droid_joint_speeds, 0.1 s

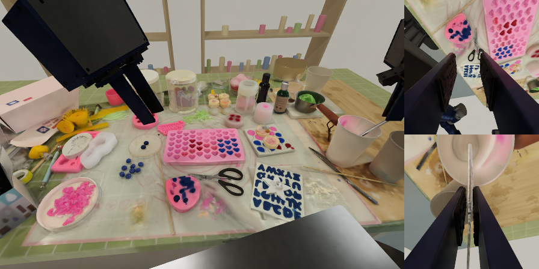R joints 71 51 -49 -79 128 116 -38, 301 -509 157, -11 -17 -98, 85 -53 0, 7. L joints -44 100 -3 -40 -147 104 -128, 386 3 208, -21 -36 -91, 86 -50 0, 25. Torso joints 369. Base. Head -16 42. Camera 112 -15 385, 71 -20 -67, -28 -96 -1

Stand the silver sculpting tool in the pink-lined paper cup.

[-0.03, -0.06, -0.03, -0.15, -0.02, -0.13, 0.07, 1.00, 0.00, 0.00, 0.00, 0.00, 0.00, 0.00, 0.00, 0.70, 0.000, 0.000, 0.000, 0.00, 0.00, 0.00]
